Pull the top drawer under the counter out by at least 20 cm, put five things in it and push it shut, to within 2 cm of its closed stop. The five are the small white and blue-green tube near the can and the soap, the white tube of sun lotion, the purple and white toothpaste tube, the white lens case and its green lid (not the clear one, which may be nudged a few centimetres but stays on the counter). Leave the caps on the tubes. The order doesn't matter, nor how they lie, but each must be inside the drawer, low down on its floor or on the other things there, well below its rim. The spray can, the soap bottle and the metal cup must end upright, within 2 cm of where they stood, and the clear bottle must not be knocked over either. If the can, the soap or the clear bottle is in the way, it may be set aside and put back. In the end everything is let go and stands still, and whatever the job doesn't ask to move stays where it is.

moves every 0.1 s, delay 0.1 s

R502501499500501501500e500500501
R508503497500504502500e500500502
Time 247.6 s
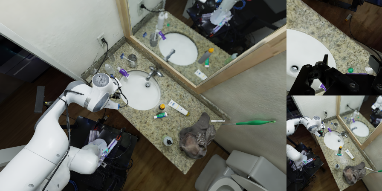C577 R440703293483599500402484513088e403601190

R517506494501508504500e500500505
R526508491502512506500e500499508
R533511488503515508500e501499510
R540513484504518509500e504499512
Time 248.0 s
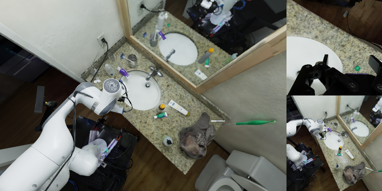C577 R449706289477597505407477527088e403601191

R546514480505520509500e506500513
R551514474507523509500e508500512
R555514469508526510500e510500511
R558515462509528509500e513501510
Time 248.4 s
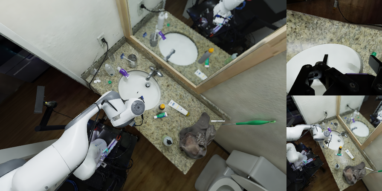C577 R472712277468591525429459557088e407601196

R561516454510530508500e516501508
R561515446511532506500e517502504
R559515438512533504500e518502500
R556515431511533503500e520503497
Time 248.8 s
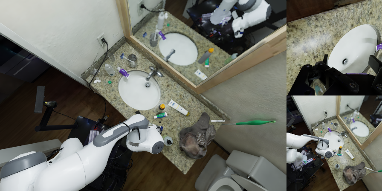C577 R499719253479582553468443576088e414602198

R551516424511533502500e521504494
R544516418510533501500e520504491
R536516414509533499500e517504488
R526515414508531498500e514504486
